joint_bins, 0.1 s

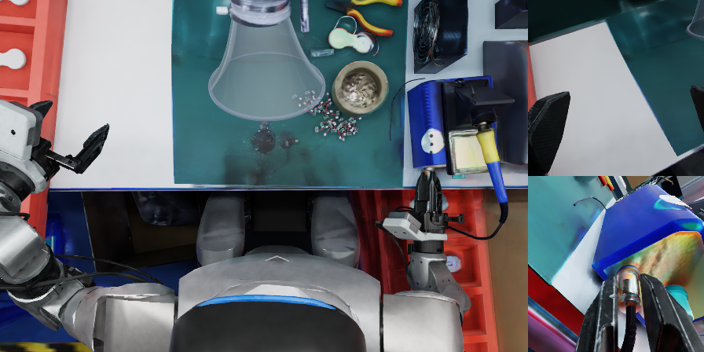R joints 22 -14 -24 39 -72 -58 -45, 147 -270 25, 100 -3 -9, 6 -52 85, 14. L joints 1 50 48 -41 -2 81 -81, 229 272 203, 71 -34 -61, -40 -91 4, 82. Camera 152 3 734, 0 3 -100, 0 -100 -3

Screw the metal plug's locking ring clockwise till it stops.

128 128 127 131 141 121 141 0 128 128 128 128 128 128 128 255
